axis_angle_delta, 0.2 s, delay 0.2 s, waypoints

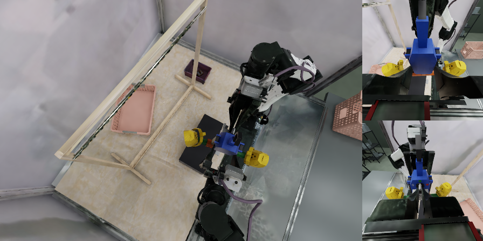R 133 16 498, -11 99 -9, 99 11 -1, 8. L 125 83 454, 11 -99 -2, -99 -11 0, 62. Camera 206 209 1007, 14 -27 -95, -89 -46 0

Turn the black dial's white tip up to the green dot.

right position: 0.0 0.0 0.0; rotation: 0.15 -0.83 -0.54 0.6; gripper: 2.8
left position: 0.0 0.0 0.0; rotation: -0.08 0.04 -1.00 0.9; gripper: 2.2
